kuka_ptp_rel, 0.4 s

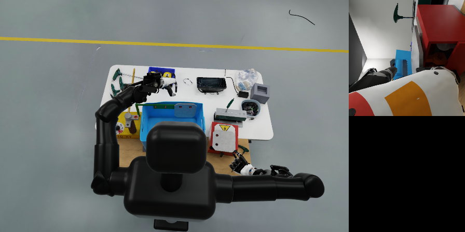R joints 21 -79 1 104 55 11 0, 273 -341 141, 95 31 -4, -3 -1 -100, 30, tips -41 126 185, -43 176 203, -47 126 145, -65 132 133, -87 137 128. L joints -101 11 12 -50 34 -26 22, 531 9 321, -19 -58 -79, 98 -18 -9, 15, tips 36 111 196, 39 163 208, 41 119 149, 61 124 139, 84 127 136. Camera -169 -10 1284, 50 2 -87, 6 -100 2

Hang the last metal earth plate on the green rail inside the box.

R: PTP_REL {A1 -1.52, A2 3.38, A3 -0.70, A4 -1.48, A5 -0.80, A6 1.36, A7 3.31}
R: GRIP(27.9)
L: GRIP(21.7)
